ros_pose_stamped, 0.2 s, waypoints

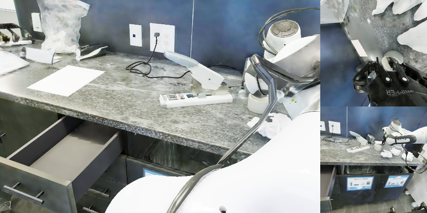R 913 24 88, 60 -1 -80, -74 36 -57, 41. Camera -143 -21 571, 78 38 -49, 43 -90 0
pose: {position: {x: 0.9130, y: 0.0236, z: 0.0885}, orientation: {x: -0.534, y: 0.783, z: -0.184, w: 0.260}}
gripper: {position: 0.0405}

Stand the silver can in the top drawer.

pose: {position: {x: 0.8807, y: 0.0592, z: 0.0949}, orientation: {x: -0.538, y: 0.805, z: -0.121, w: 0.218}}
gripper: {position: 0.0404}
